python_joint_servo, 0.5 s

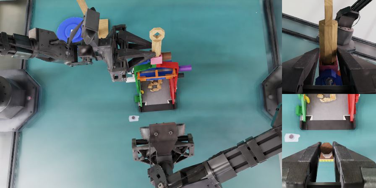R joints 30 35 -11 -39 91 122, -94 -29 109, 71 5 -70, 8 -100 1, 14. L joints 17 7 47 20 -55 -29, 87 -5 221, 4 -100 2, -95 -3 31, 21. Camera -156 -7 792, 22 4 -97, 0 -100 -5
right.servo_j([0.531, 0.612, -0.198, -0.675, 1.585, 2.121])
right.gripper.move(0.014)
left.servo_j([0.299, 0.118, 0.825, 0.345, -0.967, -0.499])
left.gripper.move(0.021)

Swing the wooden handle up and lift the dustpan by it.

right.servo_j([0.568, 0.639, -0.254, -0.665, 1.619, 2.139])
right.gripper.move(0.000)
left.gripper.move(0.000)
